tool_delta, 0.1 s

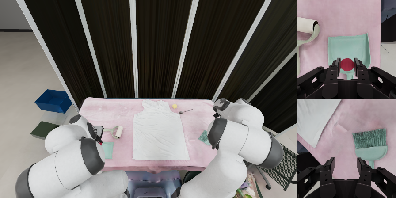R 508 913 515, -29 95 -11, 75 30 59, 45. L -346 960 444, 19 98 1, 2 1 -100, 26. Camera 1085, 1 73 69, 100 -1 0

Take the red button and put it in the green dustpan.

R475523498490497492500 L485508517500485501474
